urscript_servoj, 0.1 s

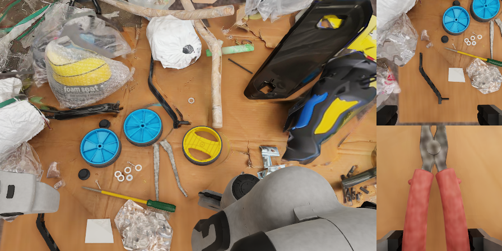R joints 5 20 0 -162 2 181 70, 341 -223 26, -1 0 -100, -37 -93 1, 60. L joints -1 -38 0 -158 1 120 44, 333 244 325, 0 1 -100, -1 -100 -1, 78. Camera 200 -88 973, 41 -3 -91, -7 -100 0
servoj([0.0876, 0.3505, -0.0031, -2.8205, 0.0295, 3.1580, 1.2218]) # right
rq_move(60) # right
servoj([-0.0183, -0.6581, -0.0001, -2.7575, 0.0107, 2.0975, 0.7694]) # left
rq_move(0) # left

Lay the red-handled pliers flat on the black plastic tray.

servoj([0.1071, 0.2223, -0.0219, -2.8587, 0.0262, 3.0655, 1.2259]) # right
rq_move(193) # right
